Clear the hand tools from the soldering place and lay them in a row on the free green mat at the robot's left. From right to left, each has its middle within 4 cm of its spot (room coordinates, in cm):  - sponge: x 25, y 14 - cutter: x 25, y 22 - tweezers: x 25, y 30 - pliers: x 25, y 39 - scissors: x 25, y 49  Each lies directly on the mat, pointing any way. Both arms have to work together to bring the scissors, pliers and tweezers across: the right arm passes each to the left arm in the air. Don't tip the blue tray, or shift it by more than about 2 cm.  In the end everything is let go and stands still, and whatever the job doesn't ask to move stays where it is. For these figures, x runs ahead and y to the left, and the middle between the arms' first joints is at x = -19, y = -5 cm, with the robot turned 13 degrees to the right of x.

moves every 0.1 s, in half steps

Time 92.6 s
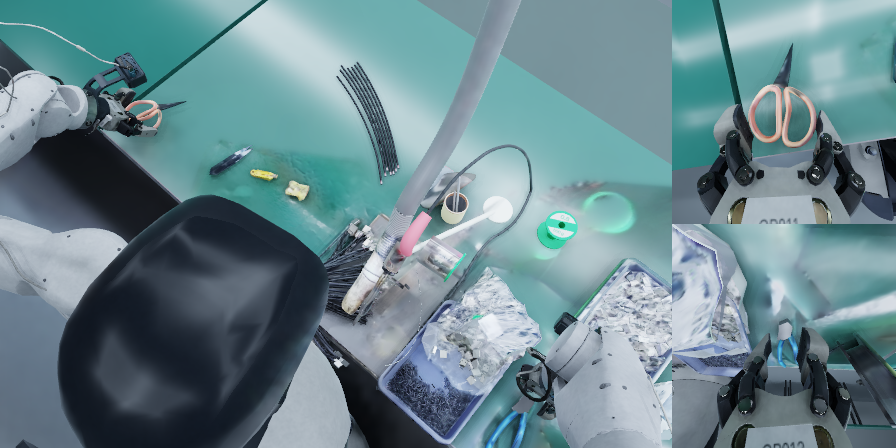C565 R585762287502600501577499436036e562645235 L398762434548576543561506421090e352680338

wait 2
R500512500 L500512500
R500524500 L500520500
R500526497 L499522499
R501518499 L499516499
R503514500 L499514499
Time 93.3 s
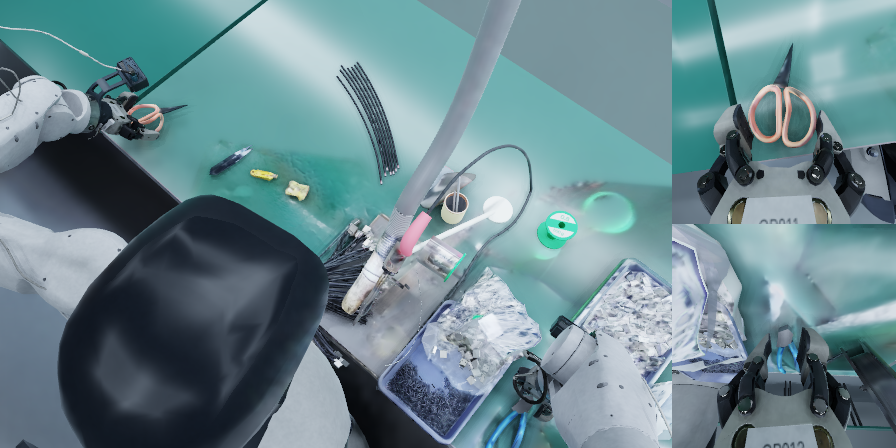C565 R585767287502600501577499436036e563647236 L398766434549576543561506421090e353681339

R503512500 L500514500
R500512500 L500514500
R501512501 L500514500
R501512501 L499514499
R503510500 L499512499
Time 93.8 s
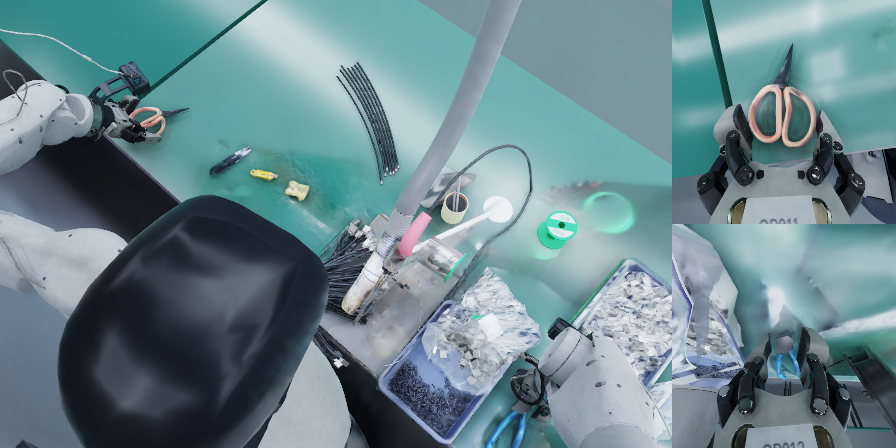C565 R585770287502600501577499436036e565649238 L398769434549576543561506421090e353681341

R501506499 L499508499
hold
hold
hold
R500500500499500499494 L500500500500500500515
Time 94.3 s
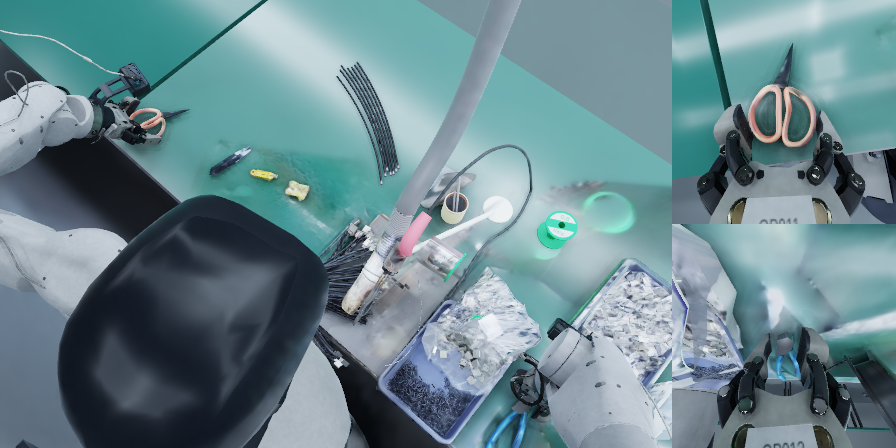C565 R585770287502600501577499436035e565649238 L398770434549576543561506421092e354681341

R500500500499500499494 L500500500500500500515
R500500500499500501488 L500500500500500500511
R500500500499500501488
R500500503500500500488
R499500501500500500488
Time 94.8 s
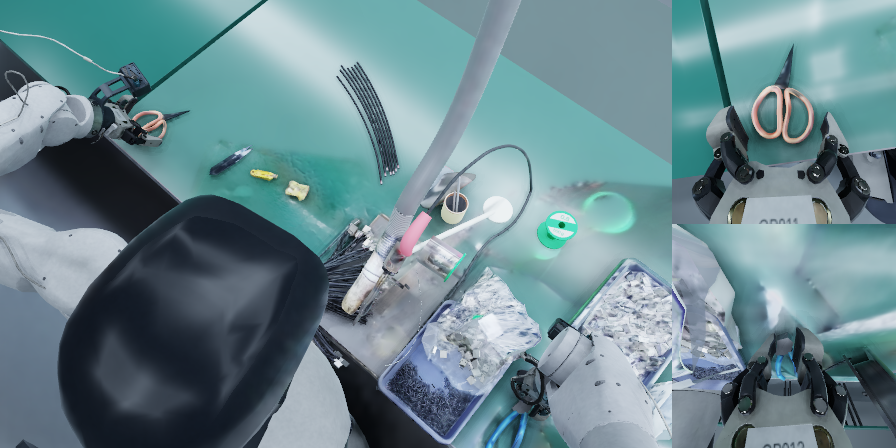C565 R585770287502600500577499436023e565649238 L398770434549576543561506421105e354681341

R500500500500500500494
R500500500500500500494
R500500500500500500494
R500500500500500500504
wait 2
R499462501501502501500 L508456489500504500500
R497426503501504501500 L517412477500506500500
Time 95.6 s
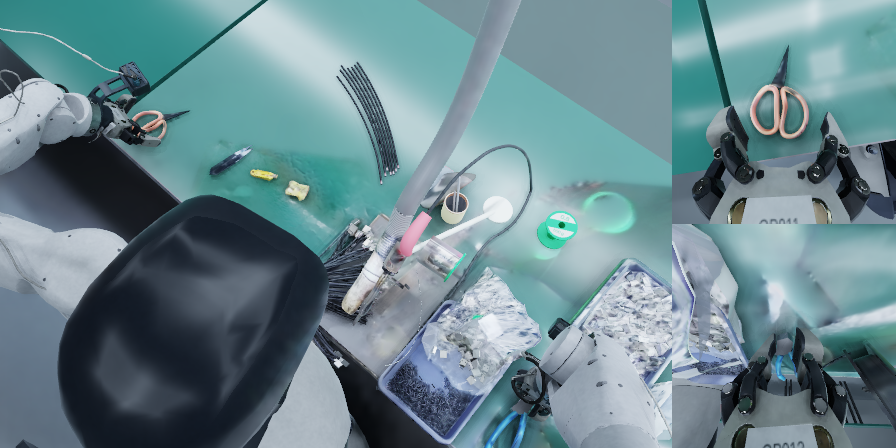C565 R584766287500600500576500436023e564648236 L399765432549577541560505420105e353681339

R502414513507510501500 L534416477503510497500
R499422516509516506500 L543448473503514497500
R499446513507514504500e492492462 L535474475499510499500
R499446516509516503500e494496460 L534478474499510499500
R492436520511522508500 L541478470500514500500
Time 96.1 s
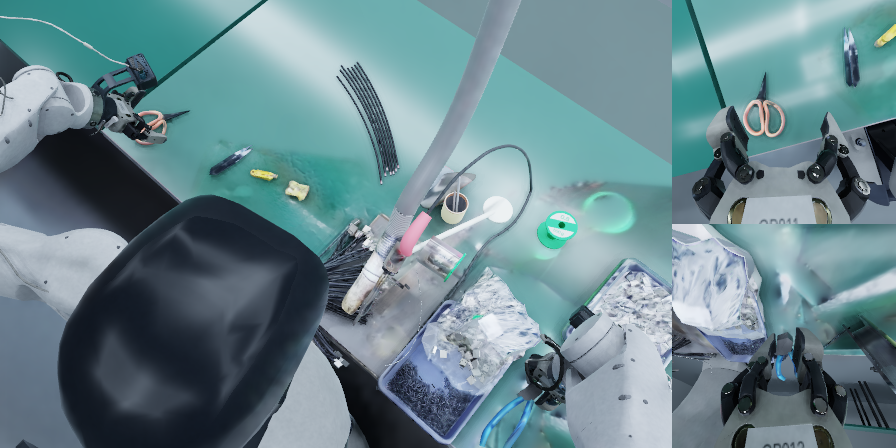C565 R582749290496600506566507426023e559643228 L408754425554576536551505414105e351679333

R497450517509514506500 L531486477500510500500
R497452517509516506500 L534484477501510499500
R489444523511524508500 L541480467499512499500e500484494
R489438531513526507500 L550476463499516499500e500482497
R489444531511526508500 L549476461500516500500
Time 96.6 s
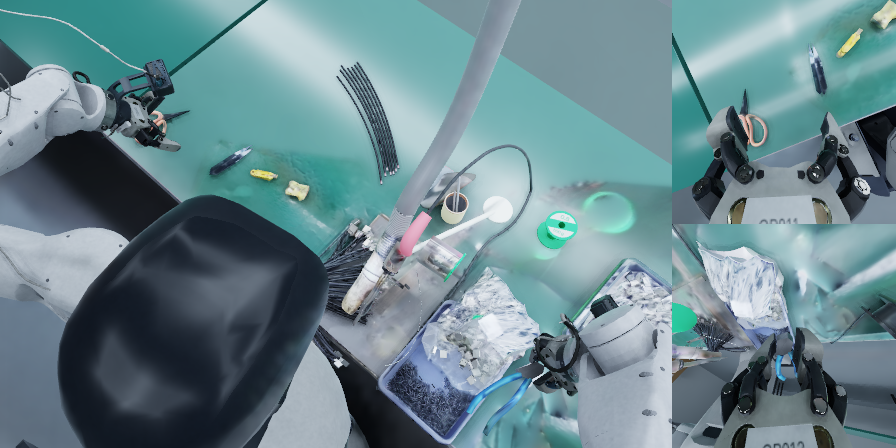C565 R579736296491598516549518415023e556641222 L419749418558576530542504409105e351677332

R486454534513524510500e504510473 L550476463500516500500
R485460536514526508500e507514473 L550476463499516499500
R482464538513526510500 L550476463499516499500
R481466537511524508500 L550476463500516500500
R482468536511524508500 L553474462500518500500
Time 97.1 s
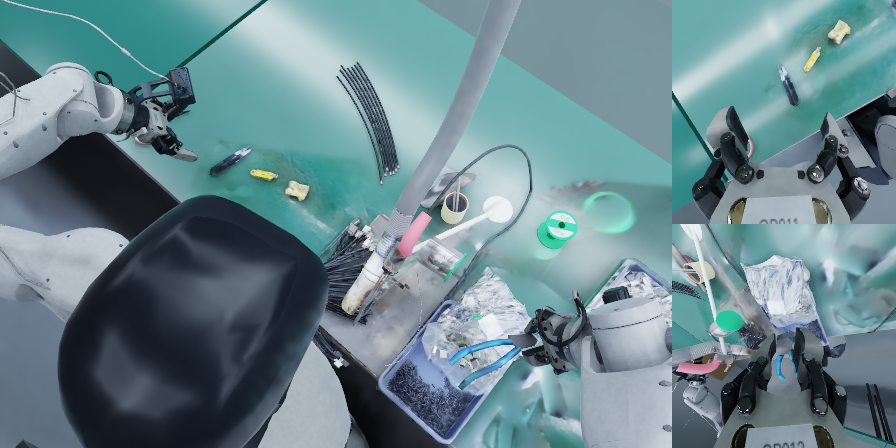C565 R575727305488595529525531408023e557642217 L431744409562576521529503404105e351676332

R479468536511522508500 L553474462499518499500
R482468536511524508500 L553476462500516497500
R482468536513524510500e480482503 L550476463501516499500e506486511
R482468536511524508500e473474507 L552476461500516500500e507486515
R486470531510524507500 L550476463499516499500
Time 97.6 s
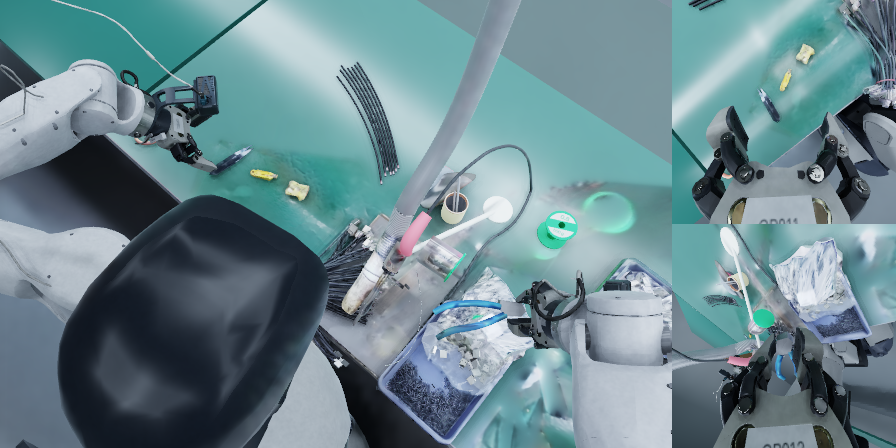C565 R569719314487590542500542409023e553639217 L444737399565575512515502401105e352675335

R483470531510524507500 L550478463499518499500
R481468534511524508500e468474510 L550478463500518500500
R481468534511524508500e462468513 L552476461500516500500
R486470531510524507500 L552474461500516500500
R485470533510524507500 L553474462501518499500
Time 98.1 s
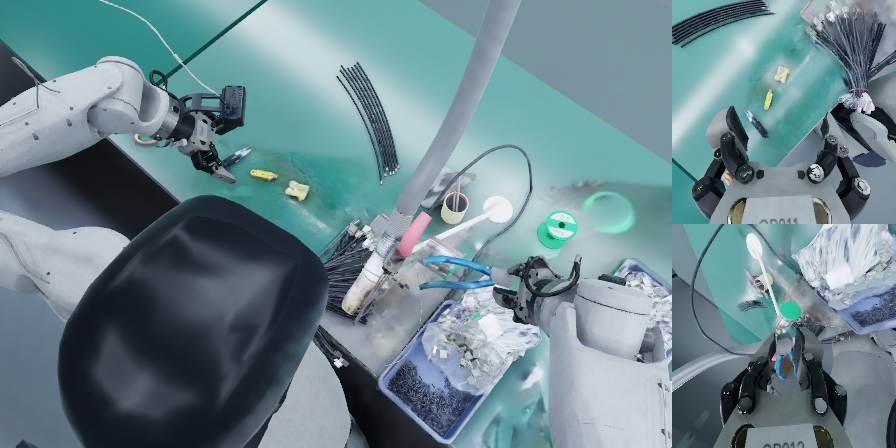C565 R564712323490584553476550417023e546634219 L456732390566575501501501400105e354675341

R483470534510524507500 L552474464500516497500
R482468533510524507500 L550474463500516497500
R482468533511524508500 L550474463501516499500
R489480520507512504500 L549472461503516500500
R499494504 L549470461504516499500
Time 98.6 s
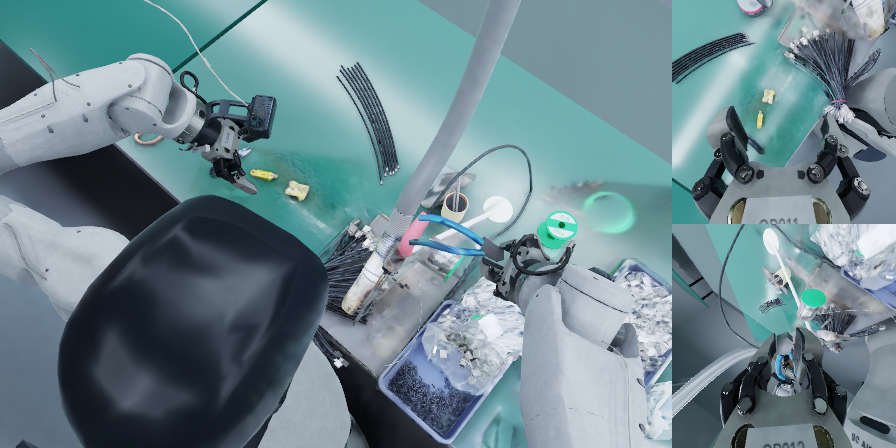C565 R560706330495580560459553426023e540630221 L469726380566574493487502401105e358677349

L549470461506516497500
L548472460506516497500
L546470458507516498500
L545468457508516497500
L545466457508516497500
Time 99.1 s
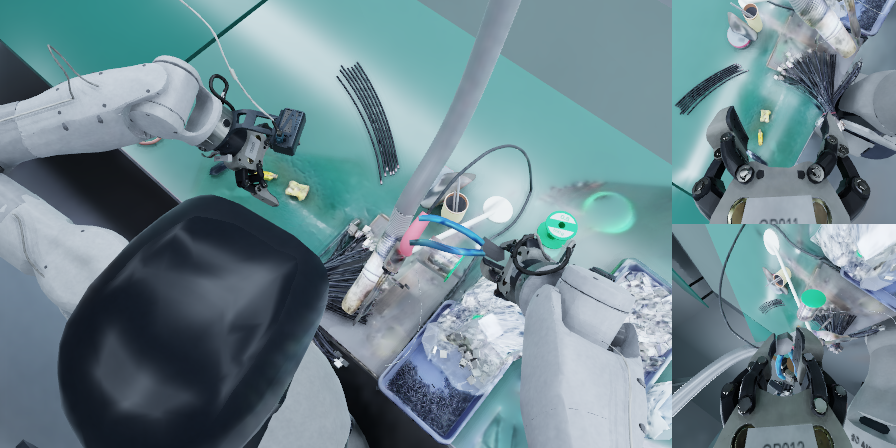C565 R560705330495580560459553426023e540630221 L480719370566574488474507404105e364678358

L543468458510516498500
L543466458511516497500
L542466457511516497500
L539466457513516496500
Re510506496 L538464456514514494500
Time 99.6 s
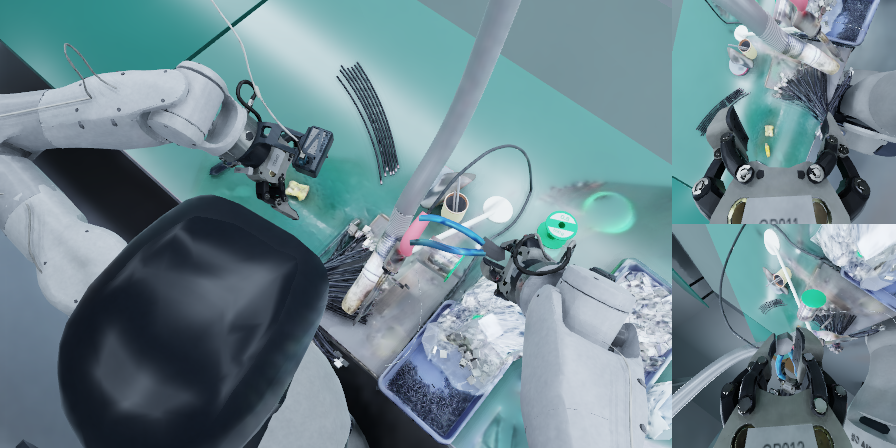C565 R561705330495579561459554426023e540630221 L491711360567573487463517409105e373678367

Re511506494 L539466457515514496500
L540466456517514497500
L542466457515512496500
L543466458515510496500e568508541
L545470460517508497500e578508543
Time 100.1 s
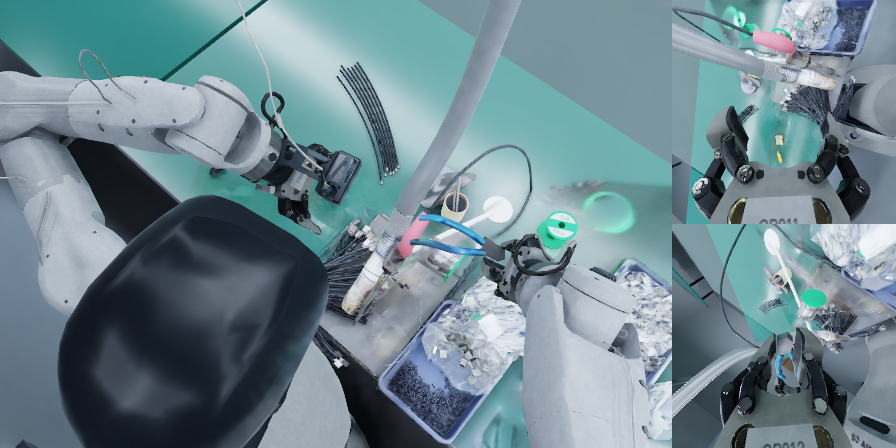C565 R560705330495579561459554426023e541631220 L501703350567573491455531416105e388678377

L547472457515508496500
L549474461518504496500
L552476464518500496500
L552482464517498497500
L555486467518496498500
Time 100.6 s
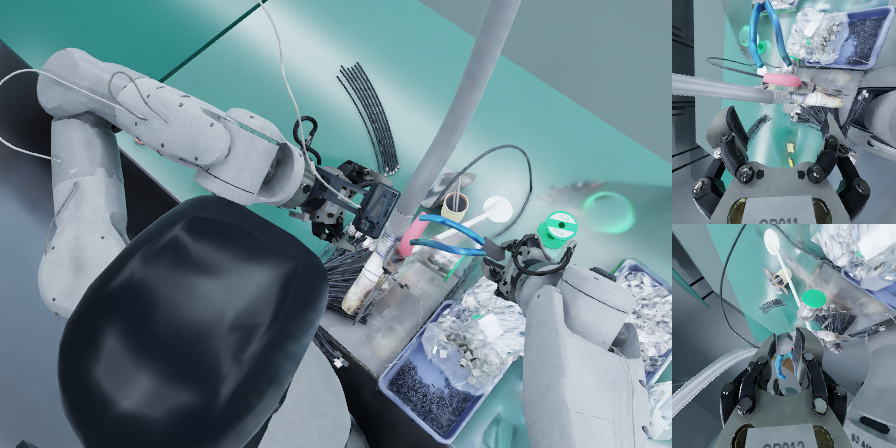C565 R561705330495579561459554426023e542631220 L515697342570571504457546422105e410674383

L556488468518494498500
Re510506496 L558492470518492498500e589438489
Re511506494 L552496475518490498500e576430479
L544496484518490498500
L535498487513492498500
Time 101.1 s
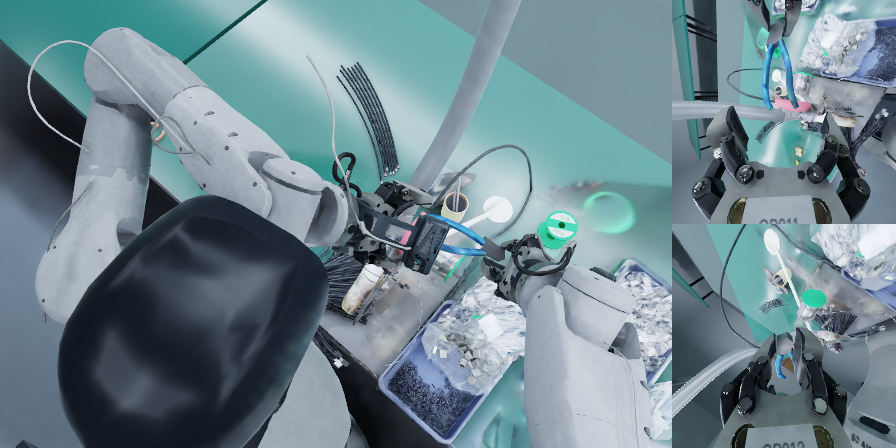C565 R560705330495579561459554426023e543632220 L528695336571568520465558426105e431662380

L521500493506496500500
L517502494506496500500e511450477
L518500496507494498500e511440472
L516498498508494500500
L514500497506496500500
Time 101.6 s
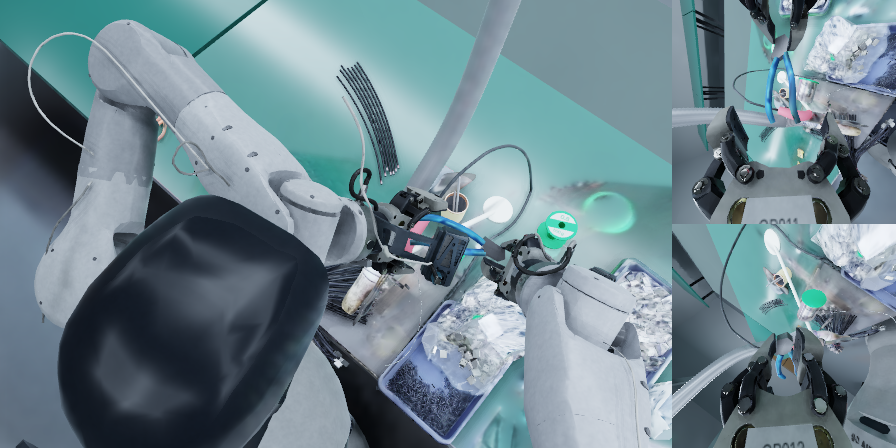C565 R561705330495579561459554426023e543632220 L533695334570566527469562428105e436652376

L513500496506496500500e510466479
L511500497e505460474
L511498500506496500500
L510500498506496500500
L507500496
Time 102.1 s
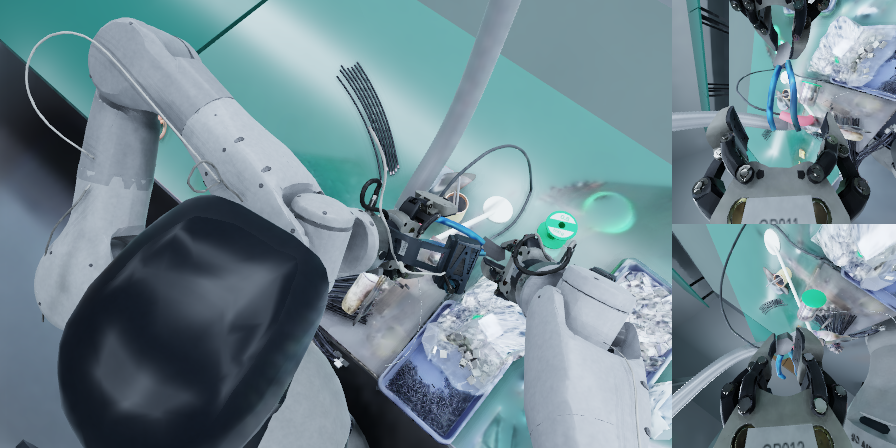C565 R561705330495579561459554426023e543632220 L536695333570565531471565429105e439646371

Le497480489
Le493482490
L500498503
L499502501
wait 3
L510510507499498499494
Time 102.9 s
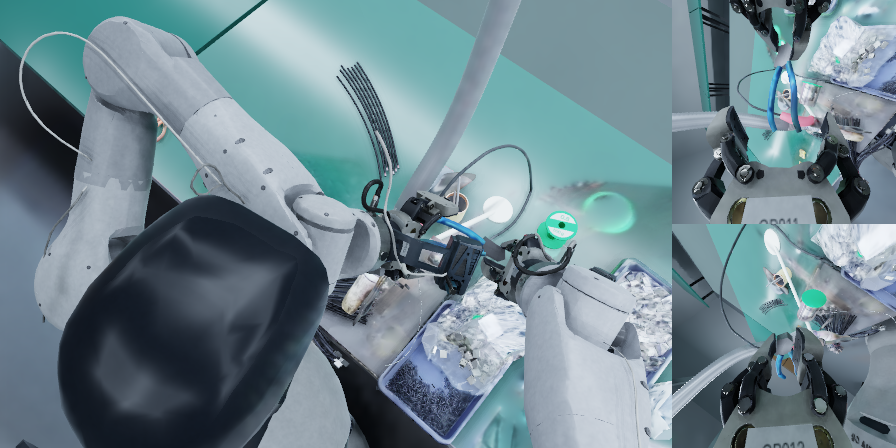C565 R561705330495579561459554426023e543632220 L536695334570564531472565430104e439644370

L517518511499498499494
L519522512500500500488
L510514507500500500488
L507512507499500501488e501490493
L510510507500500500488e500488492
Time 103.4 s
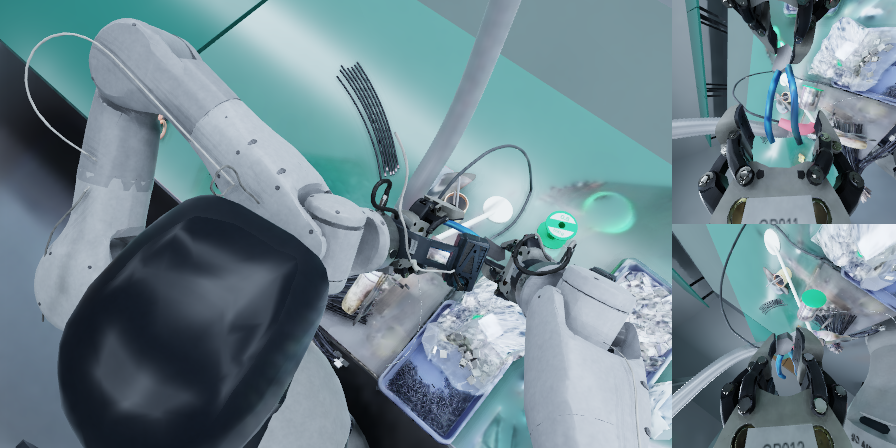C565 R561705330495579561459554426023e543632220 L539699335570564531472564429085e440645370

L510508510503498500488
L509508506500500500488
L510508504500500500491
L510510507500500500495
L509508506
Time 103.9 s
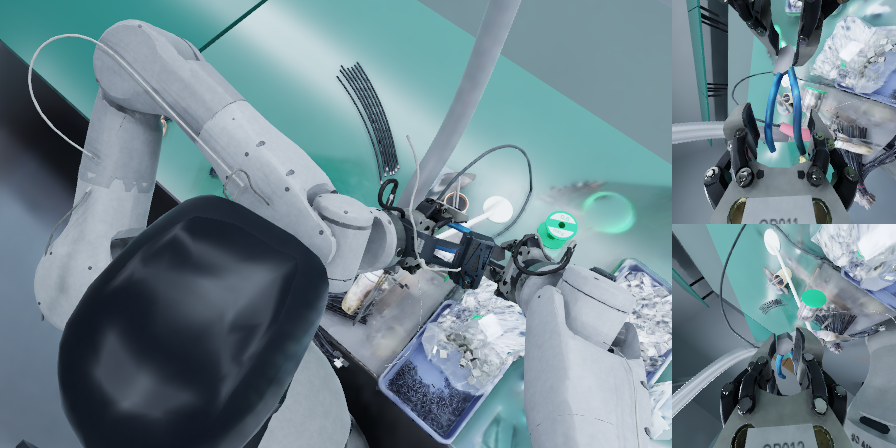C565 R561705330495579561459554426023e543632220 L542701337570564531472565429070e441645369

L503504503
hold
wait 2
L500500500500500500494
L500500500500500500494
L500500500500500500488
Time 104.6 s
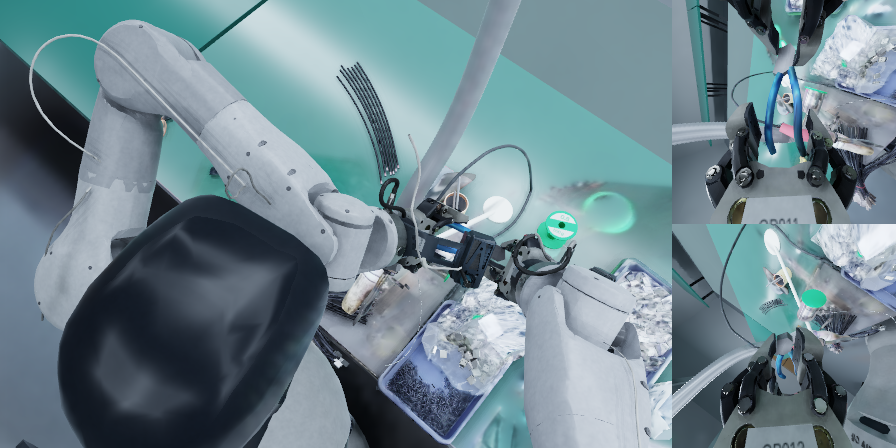C565 R561705330495579561459554426023e543632220 L542701337570564531472565429063e441645370

L500500500500500500488
L500500500500500500488
L500500500500500500488
L501500501500500500488
L501500501500500500494
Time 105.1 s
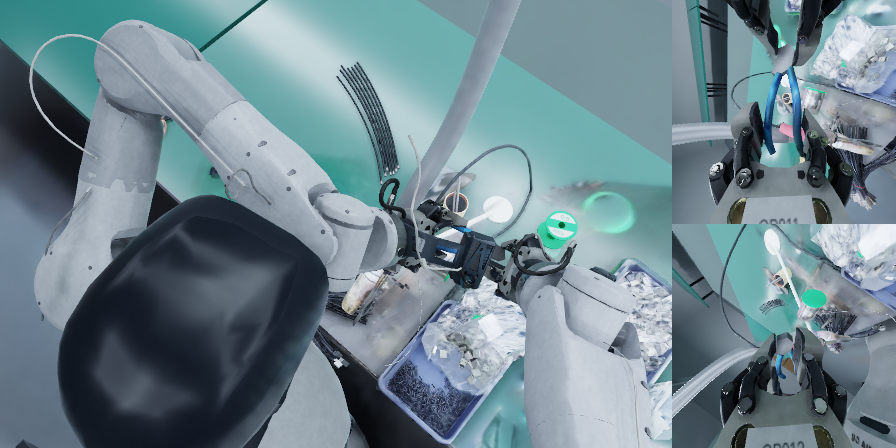C565 R561705330495579561459554426023e543632220 L542701337570564531472565429053e441645370

L501500501500500500494
L501500501500500500494
L501500501500500500504
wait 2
R499500501500500500522
R499500501500500500522
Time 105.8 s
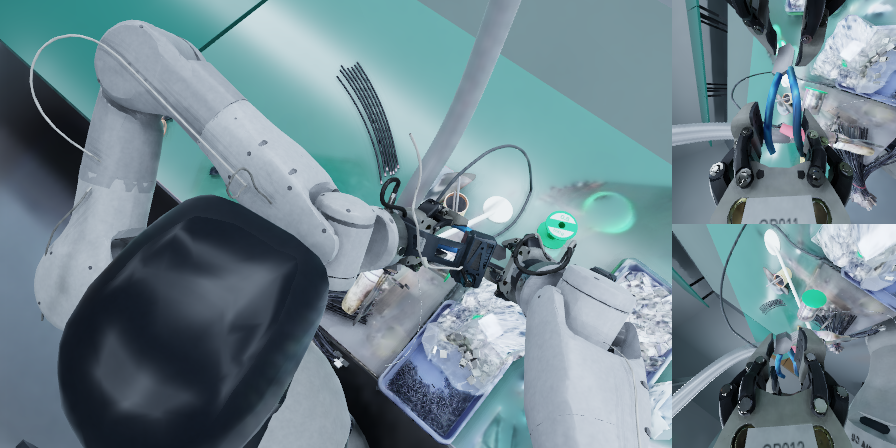C565 R561705331495579561459554426035e543632220 L542701337570564531472565429053e441645370

R500500500500500500515
hold
hold
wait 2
R514498486 L473498502493506502500
R525494471 L448494508487512502500
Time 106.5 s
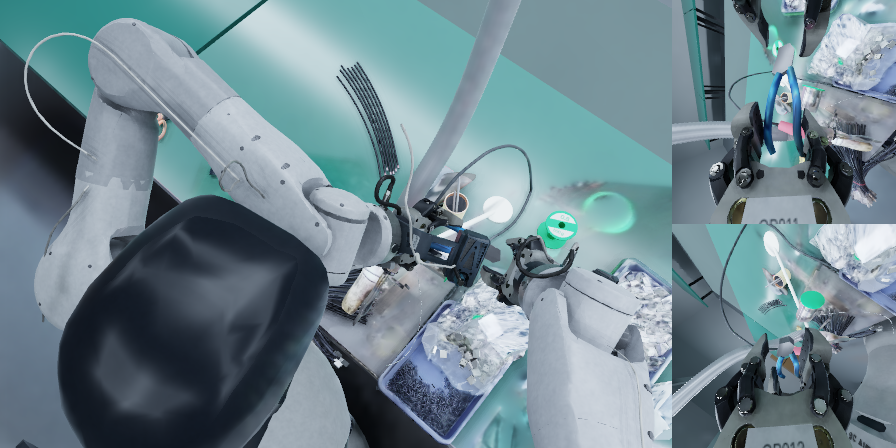C565 R562705329495580560459553426044e544632218 L539701338570566527469562428053e437647372

R533490466 L437488514484512502500
R532488467 L437490511483512503500
R536490468499498499500 L438490512483512503500
R536490468497494497500 L438492515483512503500
R538492470496492496500 L438494518483510503500e411550517
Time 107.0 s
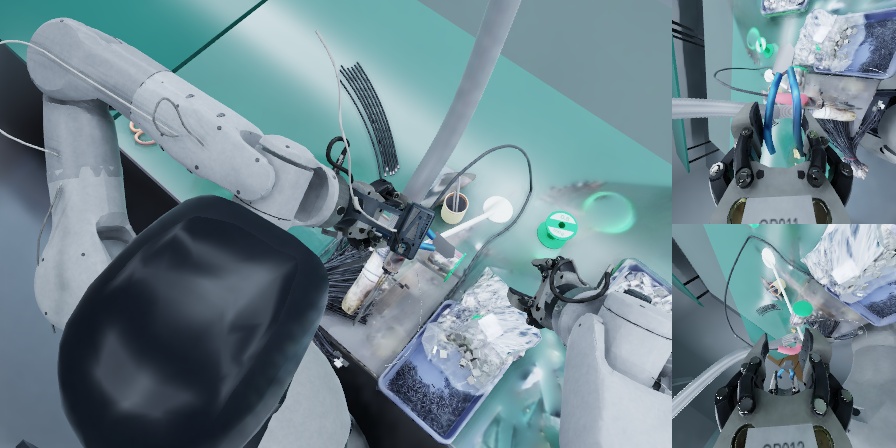C565 R570704320494581558463552423044e546636212 L522699341570571508458550424053e413655378

R539494471493490496500 L439496519482508502500e414552508
R539498474490486496500e507502507 L441502521482506502500
R539502474489484494500e504496518 L442506525484502502500
R543504473486484492500 L444510529483500503500
R542504474486482492500 L445512530483498503500
